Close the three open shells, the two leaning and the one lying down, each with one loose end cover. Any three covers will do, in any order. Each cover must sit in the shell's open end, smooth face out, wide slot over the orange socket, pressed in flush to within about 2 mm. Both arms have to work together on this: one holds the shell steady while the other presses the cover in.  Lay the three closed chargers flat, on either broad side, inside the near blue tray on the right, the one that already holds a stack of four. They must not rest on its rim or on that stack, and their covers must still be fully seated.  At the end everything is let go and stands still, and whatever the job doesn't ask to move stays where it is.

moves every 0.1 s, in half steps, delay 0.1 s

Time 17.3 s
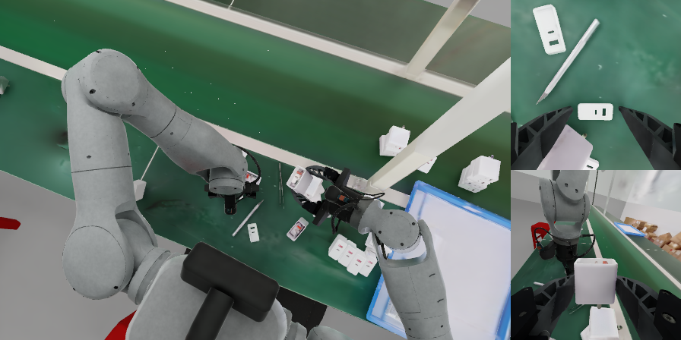C573 R528707305428542555553481583056e588688192 L485756306500600500400500501072e435631325

hold
L500500500500500500469
L499500498500500500469
L499500498500500500482
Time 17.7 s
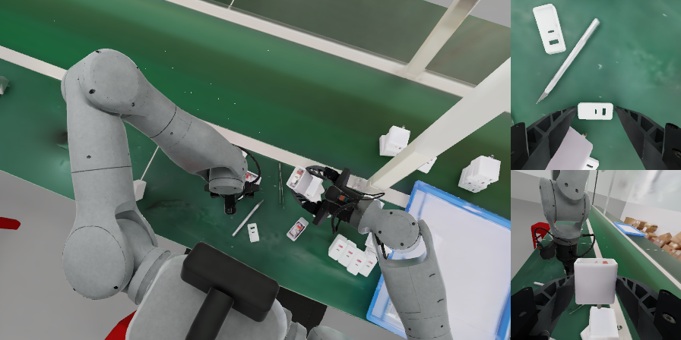C573 R528707305428542555553481583056e588688192 L485756306500600500400500500055e435631325

L499500498500500500493
L500500500500500500493
L500500500500500500493
L500492500
L500482500
L500462500
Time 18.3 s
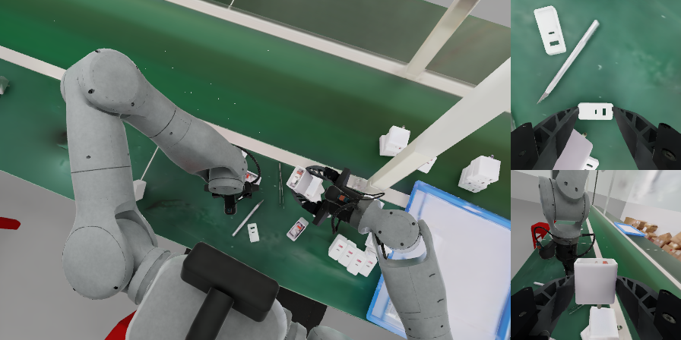C573 R528707305428542555553481583056e588688192 L485755306500600500400500501049e435629325

L503444501
L513428503500512496490
L517418502501522493490
L522418504503532492490
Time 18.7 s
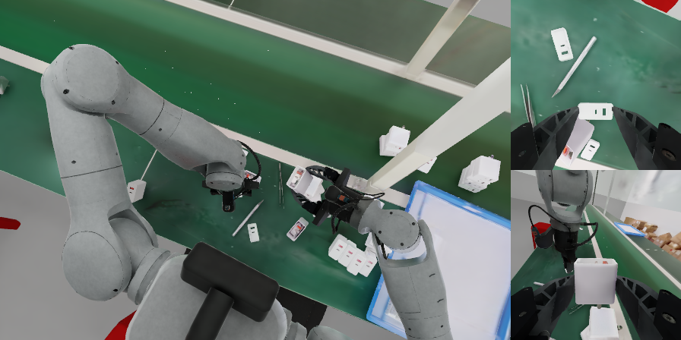C573 R528707305428542555553481583056e588688192 L485744305501600499400501506049e430623322

L529424503503542489490
L536436504503552485490e465480480
L539444505503558485490e466492486
L539450502505562484490
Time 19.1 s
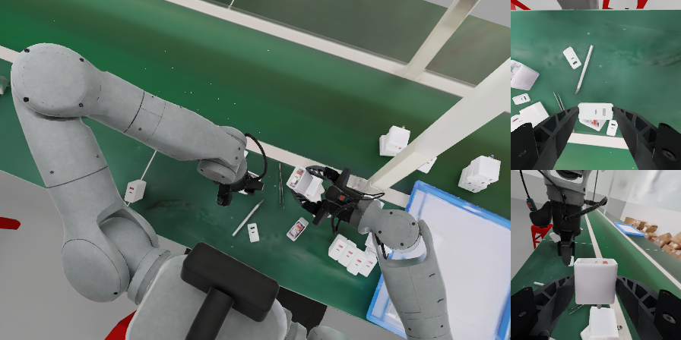C573 R528707305428542555553481583056e588688192 L491730305509600498408509538049e423616317

L542450503507562483490
L541450501509560482490
L542450503511562481490
L542450503511560483490
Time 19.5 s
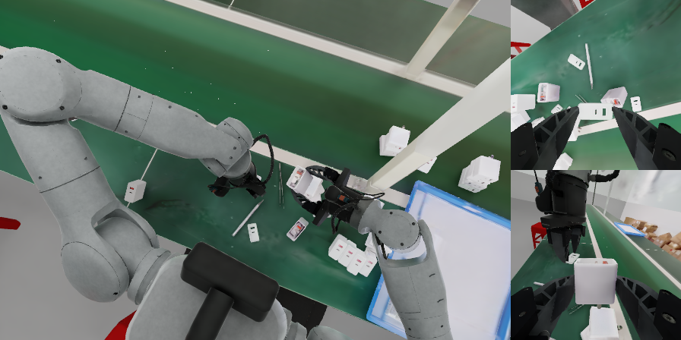C573 R528707305428542555553481583056e588688192 L498720305519598497436515575049e418615314

L542450503511560483490
L542448503515560481490e477524503
L541450501515560481490
L542452499515558481490
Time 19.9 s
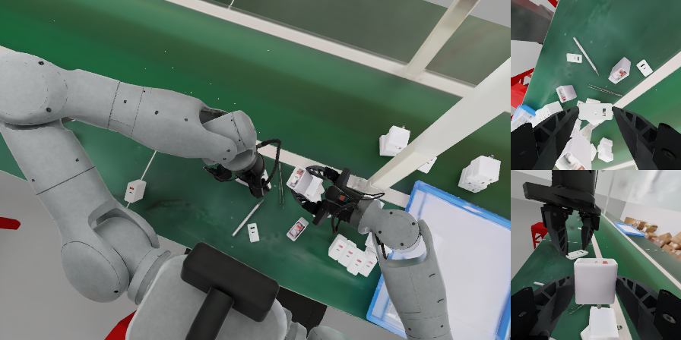C573 R528707305428542555553481583056e588688192 L506711306529596495478512597049e414618314

L543452500517558480490
L540452500519558481490e499490494
L540452500521556480490e506468486
L536462504521548485490
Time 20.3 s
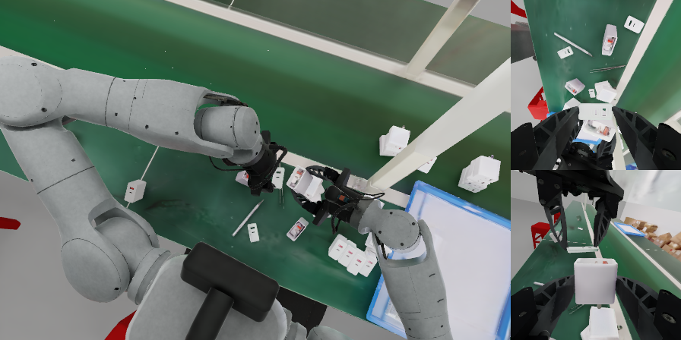C573 R528707305428542555553481583056e588688192 L515701305540591492522499598049e412620315

L533472503518542486490
L530484501514532488490
L525492501511522490490
L516500501506512495490e514486497
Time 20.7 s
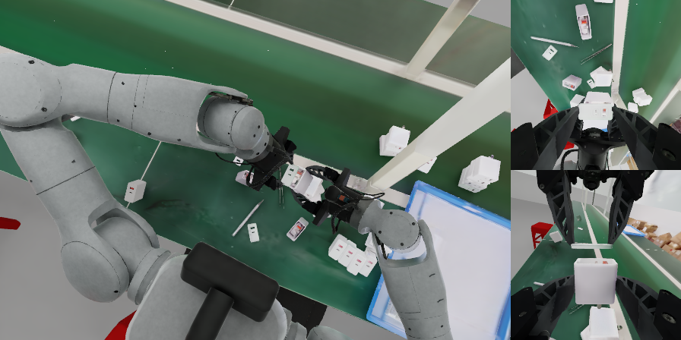C573 R528707305428542555553481583056e588688192 L521696305546588491547484587049e415617314

L511506499e513488500
L504506503
L502502504
hold
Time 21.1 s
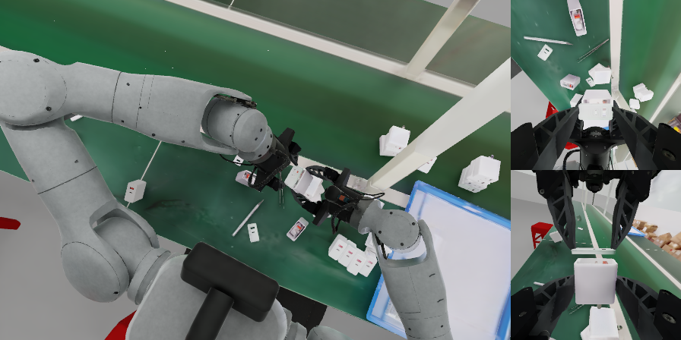C573 R528707305428542555553481583056e588688192 L523697305547588491550482585049e417615314

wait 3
L502504504
L505508506501502497490
L506510504
L505510502
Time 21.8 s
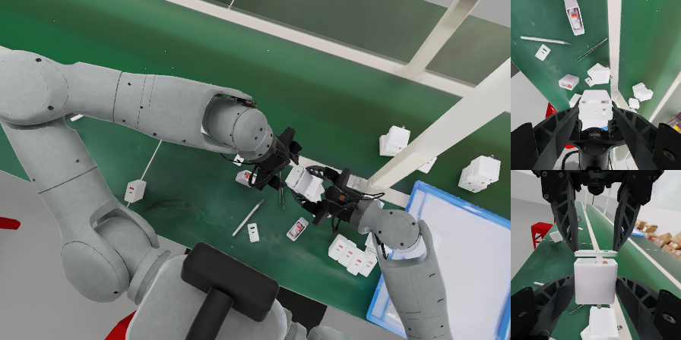C573 R528707305428542555553481583056e588688192 L524698305548587491550481584049e417616314

L504510500
L504510500
L504508498
L504506498
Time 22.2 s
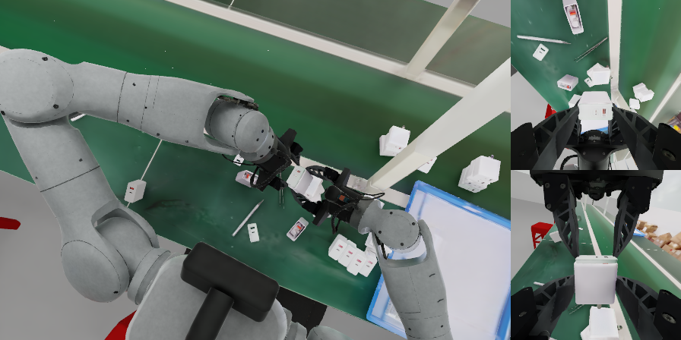C573 R528707305428543555553481583056e588688192 L524700305548587491550481584049e418616315

L504504498
R497498499
R496496500
R496496500
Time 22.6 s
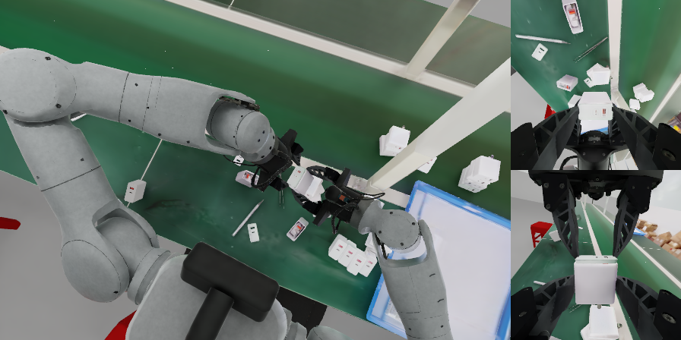C573 R528708305429543555553482583056e588688192 L525700305548587491550481584049e419616315

R496496500
R497496499
R497496499
R497496499
R497496499 L500500500498500501518
R497496499 L501500502498500501518
L497492499500500500512
L490488494
